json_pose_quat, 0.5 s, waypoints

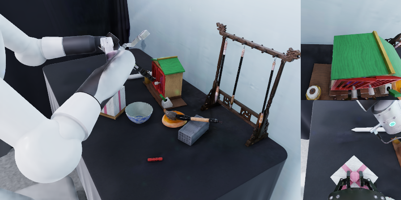R 420 46 134, 10 75 -65, 99 -14 -1, 22. L 645 114 77, 67 -34 -67, -16 -94 31, 14. Camera 178 -813 621, 38 75 -54, 90 -45 0
{"right": {"position": [0.420, 0.046, 0.134], "rotation": [0.278, -0.687, -0.594, -0.313], "gripper": 0.022}, "left": {"position": [0.645, 0.114, 0.077], "rotation": [0.178, 0.913, -0.016, 0.368], "gripper": 0.014}}

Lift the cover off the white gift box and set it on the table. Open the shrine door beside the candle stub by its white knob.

{"right": {"position": [0.419, 0.043, 0.214], "rotation": [0.278, -0.686, -0.592, -0.319], "gripper": 0.011}, "left": {"position": [0.634, 0.122, 0.077], "rotation": [0.154, 0.907, -0.151, 0.361], "gripper": 0.010}}
